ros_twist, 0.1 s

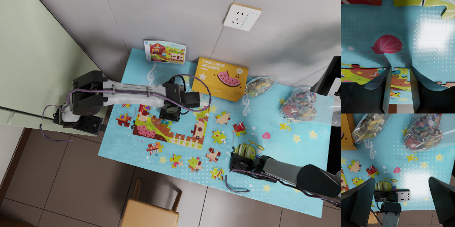R 272 -446 301, 45 -1 -89, -1 -100 0, 86. L 113 3 13, 0 0 -100, 4 -100 0, 28. Camera -10 -35 832, 18 5 -98, 26 -97 0

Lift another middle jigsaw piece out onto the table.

right_twist: {linear: {x: 0.000, y: 0.000, z: 0.000}, angular: {x: 0.00, y: 0.00, z: 0.00}}
right_gripper: {position: 0.087}
left_twist: {linear: {x: 0.000, y: 0.000, z: 0.000}, angular: {x: 0.00, y: 0.00, z: 0.00}}
left_gripper: {position: 0.015}
